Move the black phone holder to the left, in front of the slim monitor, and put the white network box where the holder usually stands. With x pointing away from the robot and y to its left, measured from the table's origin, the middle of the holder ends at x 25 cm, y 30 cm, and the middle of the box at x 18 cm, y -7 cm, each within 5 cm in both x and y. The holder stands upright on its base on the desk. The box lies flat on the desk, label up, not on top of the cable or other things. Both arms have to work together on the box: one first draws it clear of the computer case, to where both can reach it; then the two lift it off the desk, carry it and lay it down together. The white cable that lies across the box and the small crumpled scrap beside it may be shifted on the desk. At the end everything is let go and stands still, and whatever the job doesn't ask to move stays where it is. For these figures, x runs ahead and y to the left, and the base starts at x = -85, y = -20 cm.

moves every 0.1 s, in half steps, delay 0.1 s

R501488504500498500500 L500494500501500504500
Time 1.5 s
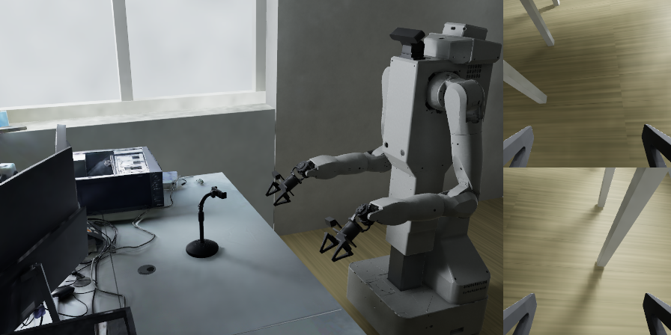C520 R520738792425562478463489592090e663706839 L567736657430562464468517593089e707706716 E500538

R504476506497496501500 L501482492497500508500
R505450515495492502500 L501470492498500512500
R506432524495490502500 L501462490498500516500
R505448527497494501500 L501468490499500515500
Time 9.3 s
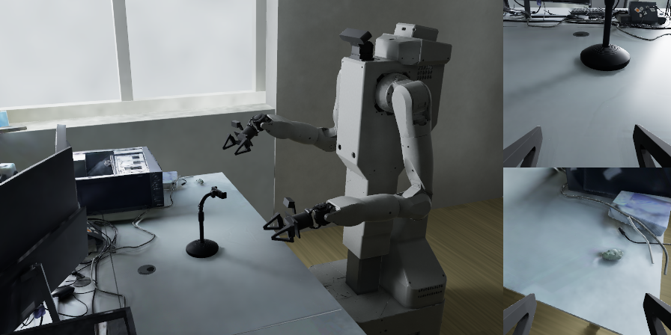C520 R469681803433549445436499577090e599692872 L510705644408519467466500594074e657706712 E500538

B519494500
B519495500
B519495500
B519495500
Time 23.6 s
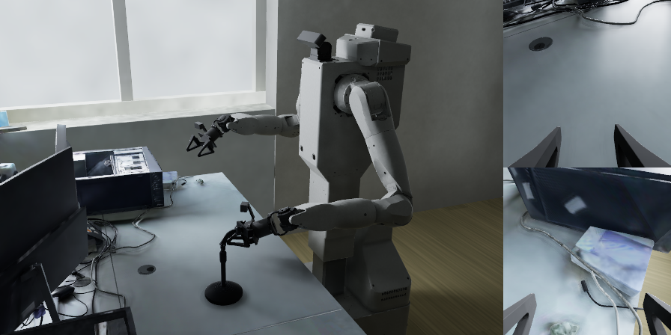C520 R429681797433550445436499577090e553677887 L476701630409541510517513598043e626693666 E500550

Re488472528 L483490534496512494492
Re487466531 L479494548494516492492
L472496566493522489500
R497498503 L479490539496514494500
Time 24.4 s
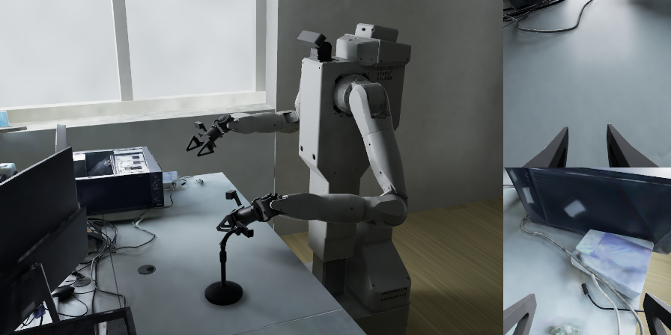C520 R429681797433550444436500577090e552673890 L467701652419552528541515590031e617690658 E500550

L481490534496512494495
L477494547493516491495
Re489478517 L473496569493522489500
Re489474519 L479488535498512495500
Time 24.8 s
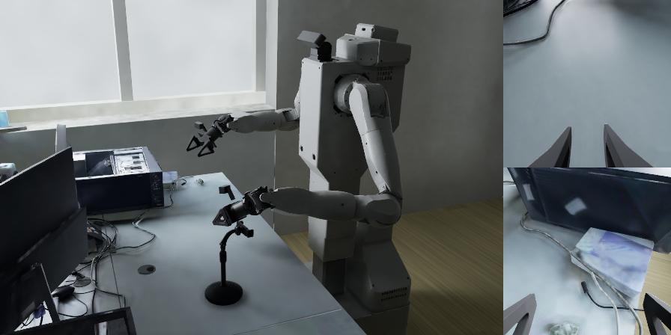C520 R429681797432548445437500577090e551670893 L463700662426557534551516584026e611688655 E500550

L480488531498512495500
L477494545495516492500
L472500566496520488500
L478490537498512495500
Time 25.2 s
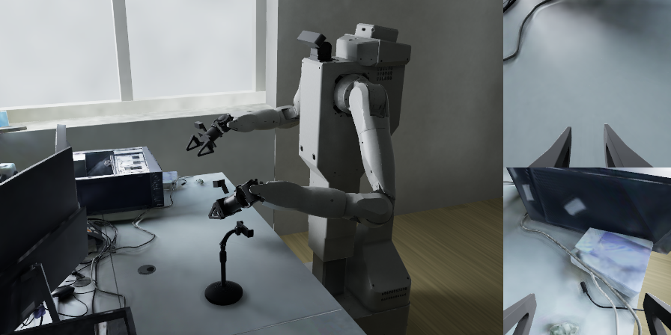C520 R429681797433549445436499577090e549668895 L459700673433563541561515578026e603686652 E500550

R495502496e485482512 L477486534497512497491
R489506494e480484508 L474494548495516492491
R484506496503500499500 L472500566494520487500
R485496501 L476488538498512495500
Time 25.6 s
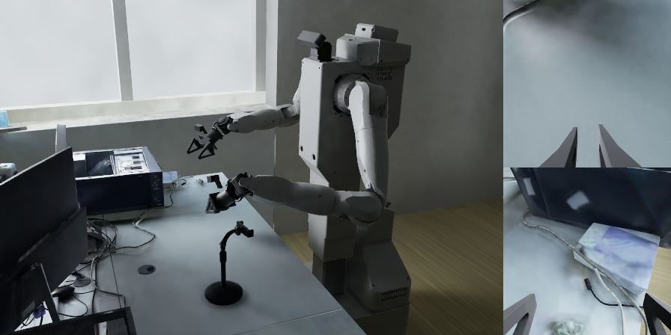C520 R429684796434551445436501577090e548667895 L455700683442568545570513570017e594684651 E500550

R475500493503502499485 L475484534497512497500
R466512488503502497486 L476494549496516492500
R454512486501504498494e455504482 L472500566496520488500
R469502493e469494493 L477488541498512495500
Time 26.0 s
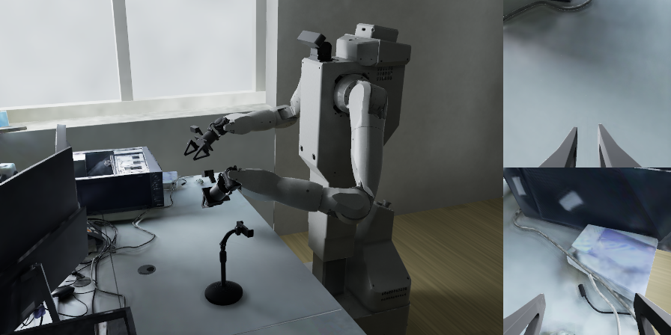C520 R423686794434553447438500578074e543668892 L451699694451572550578511561017e583682651 E500550

R461504490503502499484 L474484537497512497493
R443508486505504498484 L475494546496516492493
R431516479503504497492 L471500562494520487500
R450500484 L476488544498512495500
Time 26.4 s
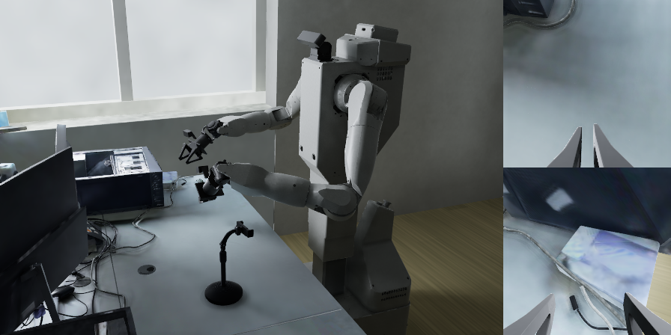C520 R415690792434555449439500579057e536669888 L446700703461576552585508552010e573679652 E500550

R454504486501504498484 L474482542497512497500
R449512482503504497484e451502470 L476492549496516492500
R443524482504504495492e448500467 L472500554495516490500
R456502486 L475488546499512496500
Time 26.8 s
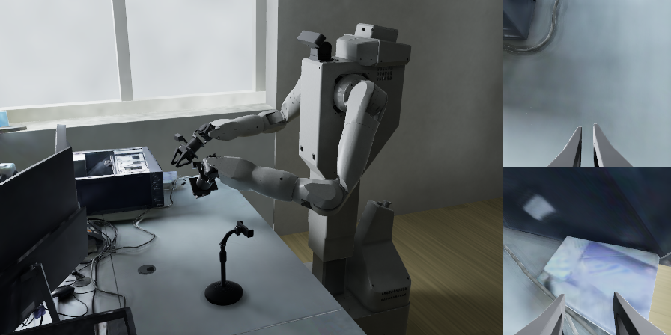C520 R407696788435559452440500580040e528671882 L442699713470579553590504543010e562676655 E500550

R460492492500504500489 L481488536499510496500
R468502489503502499489 L485494531498510495500
R470508489503502499495e471492487 L485500524498510495500
R479508488e475488493 L489498524499508496500
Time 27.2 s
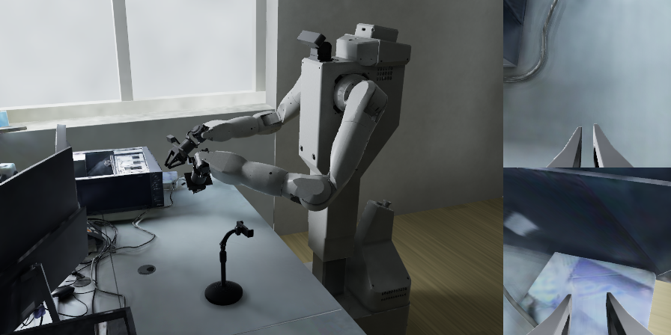C520 R400696786434559453442500581029e522671877 L439697720476581554593502537010e554673659 E500550

R480500495 L490496522499506497500
R477494505 L494498517499506497500
R480496501500502500500 L495500513499506497491
R484498496 L495498513499506497491
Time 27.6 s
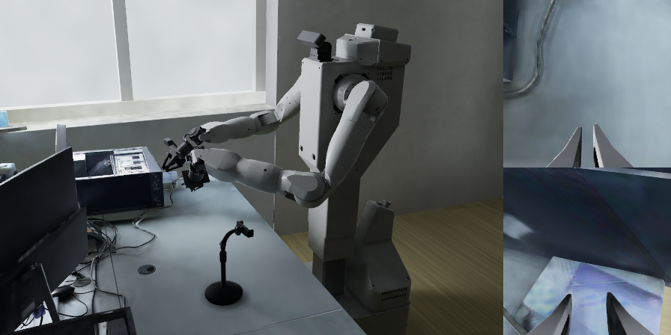C520 R396697786434559454443500582029e519670876 L437696724480582554594501533000e549672661 E500550

R487500495e481486500 L495498513
R489504494501500498500e480484503 L495498513501504498500
R491498501 L497500508
R488490509
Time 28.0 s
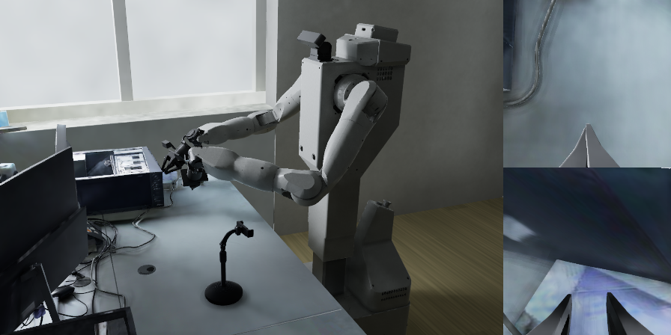C520 R396700783436561453442501581029e517670875 L436696726482582555595500532000e548671662 E500550

R491490507
R494494504
R496496505
R496498505
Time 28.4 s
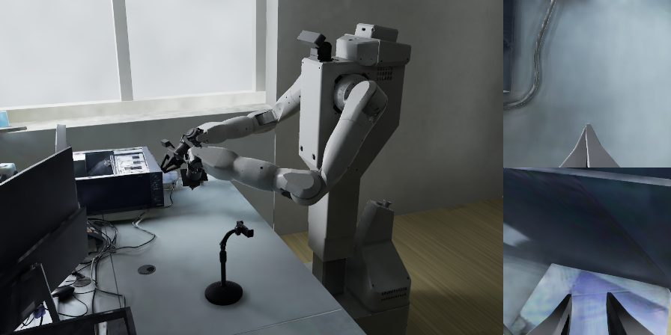C520 R395698784435560453442501582029e517669875 L436696726482582555595500531000e547671662 E500550

R499498504
hold
hold
hold
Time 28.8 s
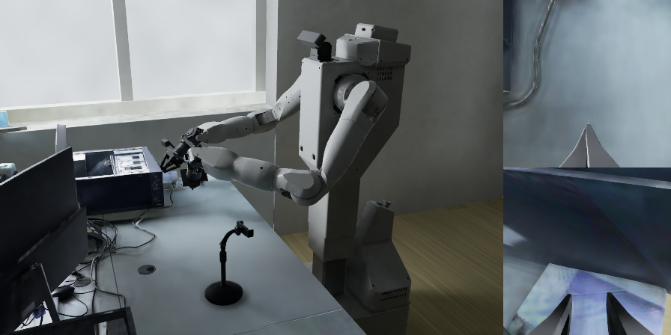C520 R395698784435560454442500582029e516669875 L436696726482582555595500531000e547671662 E500550

hold
R499506497
R495514496
R492526493
R489536490
R499542485
R503538486
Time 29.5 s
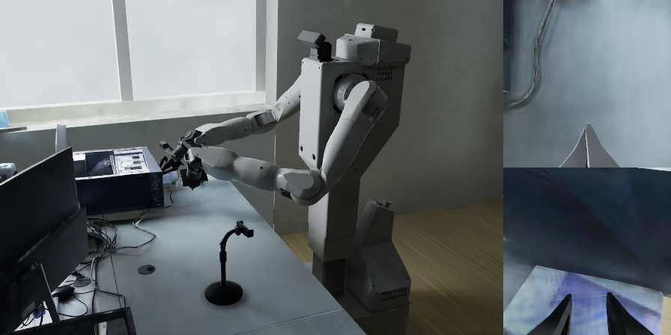C520 R393704785434560455443500582029e516670874 L436696726482582555595500531000e547671662 E500550

R508530494
R513530498e506500506
R526526499e512498513
R536524500
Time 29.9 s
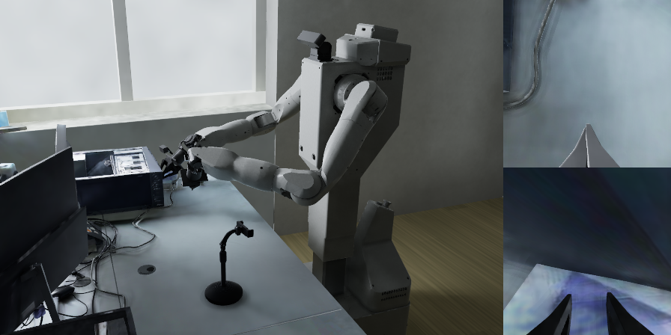C520 R394706783433558454443500582029e518671874 L436696726482582555595500531000e547671662 E500550

R551522501
R560524498
R568526488
R573528481
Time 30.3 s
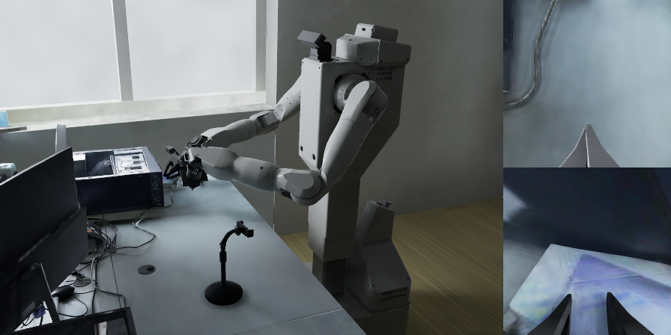C520 R402706783431557455444498583029e522671877 L436696726482582555595500531000e547671662 E500550

R574530471502498494500
R575534463500498494500
R578536456501496492500
R581536451499496491500
